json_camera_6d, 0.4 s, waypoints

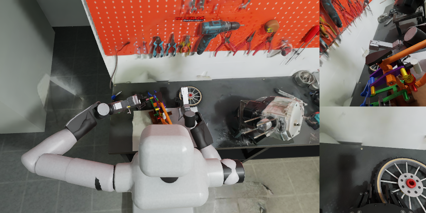R 137 -52 1301, -11 -46 88, 99 -11 7, 30. L -81 -37 1094, 75 -23 62, 30 95 -1, 20. Camera 1152, 1 -47 -88
{"right": {"position": [0.137, -0.052, 1.301], "rotation": [-0.063, -0.882, -0.466, 0.992, -0.108, 0.070], "gripper": 0.030}, "left": {"position": [-0.081, -0.037, 1.094], "rotation": [0.586, -0.190, -0.788, 0.301, 0.954, -0.007], "gripper": 0.020}}

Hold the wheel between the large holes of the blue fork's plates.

{"right": {"position": [0.135, -0.058, 1.312], "rotation": [-0.067, -0.881, -0.468, 0.991, -0.114, 0.074], "gripper": 0.030}, "left": {"position": [-0.080, -0.037, 1.094], "rotation": [0.582, -0.198, -0.789, 0.307, 0.952, -0.012], "gripper": 0.021}}
